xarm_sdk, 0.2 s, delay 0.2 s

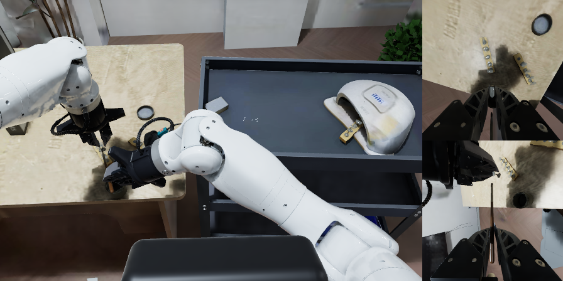R 386 220 152, 5 81 -59, -7 -59 -81, 4. L 504 266 109, -1 0 -100, 36 -93 0, 8. Camera 4 12 832, 58 -2 -82, -2 -100 1
right.set_servo_cartesian([386.2, 220.4, 152.2, -126.2, 1.5, -4.4])
right.set_gripper_position(44)
left.set_servo_cartesian([504.0, 265.5, 109.4, 179.9, 0.4, 20.9])
left.set_gripper_position(83)

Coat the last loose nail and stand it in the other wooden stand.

right.set_servo_cartesian([390.6, 220.6, 150.3, -126.7, 1.9, -4.1])
right.set_gripper_position(0)
left.set_servo_cartesian([503.9, 265.6, 109.4, 179.9, 0.4, 20.9])
left.set_gripper_position(15)
